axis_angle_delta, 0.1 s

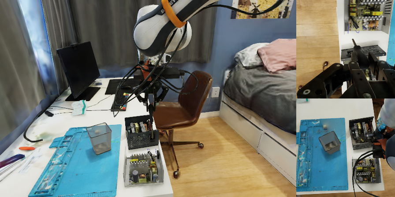R 522 204 242, 0 1 -100, 37 93 0, 20. Camera -1 456 535, 83 -38 -40, -43 -90 -2

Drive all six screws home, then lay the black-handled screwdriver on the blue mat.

position: 0.1 -0.2 0.4; rotation: -0.54 -0.14 0.83 0.5; gripper: 0.0
